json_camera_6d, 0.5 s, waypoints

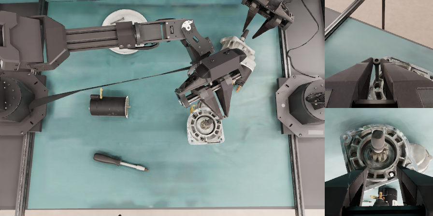R 275 -240 770, -37 55 75, 84 54 1, 31. L 140 13 568, 43 86 26, -88 47 -10, 7. Camera 799, 2 -19 -98
{"right": {"position": [0.275, -0.240, 0.770], "rotation": [0.399, -0.634, 0.663, 0.841, 0.542, 0.012], "gripper": 0.031}, "left": {"position": [0.140, 0.013, 0.568], "rotation": [0.203, 0.184, -0.962, -0.878, 0.470, -0.096], "gripper": 0.007}}

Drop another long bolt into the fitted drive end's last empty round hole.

{"right": {"position": [0.275, -0.240, 0.770], "rotation": [0.399, -0.633, 0.664, 0.841, 0.541, 0.011], "gripper": 0.031}, "left": {"position": [0.141, 0.014, 0.582], "rotation": [0.218, 0.182, -0.959, -0.876, 0.471, -0.110], "gripper": 0.000}}
